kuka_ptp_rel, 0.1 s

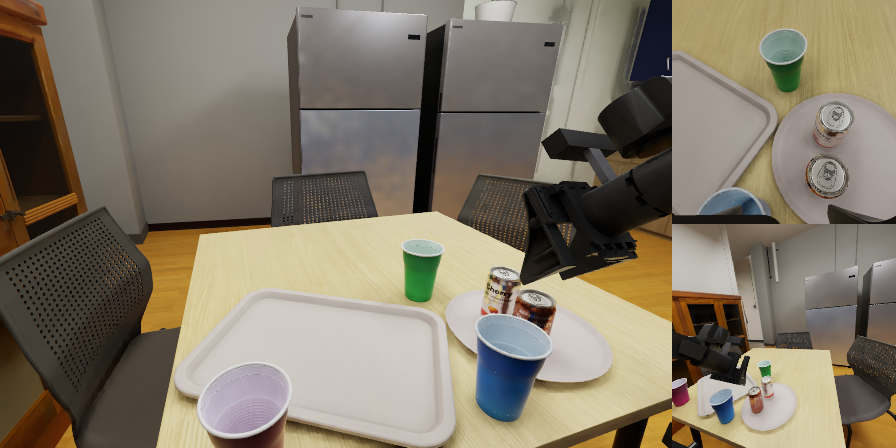R joints -1 84 55 -15 -6 2, 378 14 178, 71 10 -69, 3 -99 -11, 74. Camera 104 413 385, 89 -31 -32, -33 -94 0

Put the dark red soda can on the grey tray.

PTP_REL {A1 -0.40, A2 0.54, A3 0.52, A4 -0.21, A5 0.17, A6 -0.32}
